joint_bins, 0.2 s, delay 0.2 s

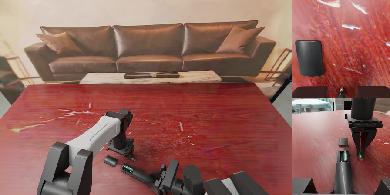R joints 14 114 26 66 -50 -18, 321 -21 9, 40 88 -25, 91 -41 0, 33. L joints -16 133 107 -63 -1 -82, 416 66 14, 1 1 -100, 92 -39 0, 8. Camera 81 -7 703, 73 1 -69, 1 -100 0

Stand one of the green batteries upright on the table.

128 129 128 129 128 128 68 125 121 136 118 128 129 0
